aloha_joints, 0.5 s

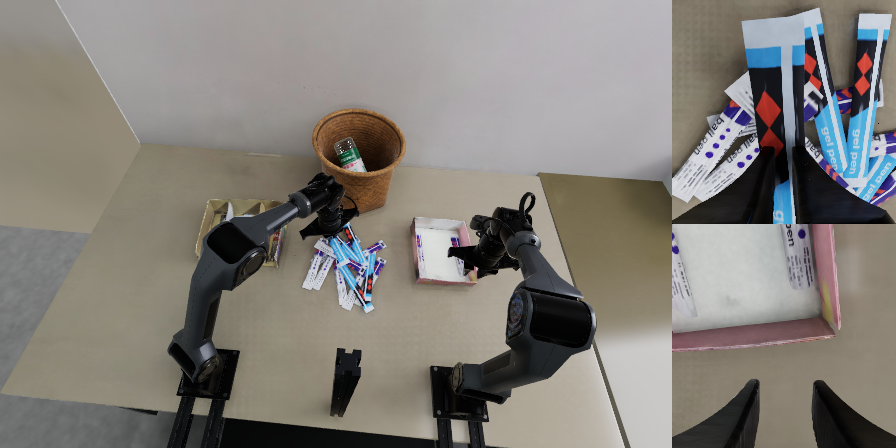R joints -4 94 -59 0 62 -1, 273 -333 129, -1 0 -100, -13 -99 0, 28. L joints -36 119 -97 1 67 -64, 361 41 103, 10 -3 -99, 50 -86 8, 9. Camera -153 4 926, 56 2 -83, 8 -100 3
[-0.635, 2.083, -1.697, 0.022, 1.173, -1.108, 0.09, -0.072, 1.632, -1.025, 0.000, 1.085, -0.016, 0.28]

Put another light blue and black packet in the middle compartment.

[-0.637, 2.067, -1.711, 0.023, 1.194, -1.110, 0.00, -0.072, 1.632, -1.025, 0.000, 1.085, -0.016, 0.27]
